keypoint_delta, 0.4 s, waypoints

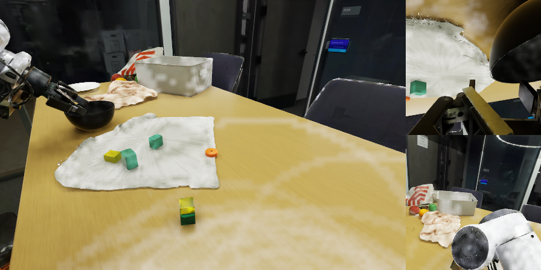R -394 233 663, 67 67 33, -32 -14 94, 57. Camera 334, -1 46 89, 100 1 0

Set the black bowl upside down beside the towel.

R505532500498500499499501499
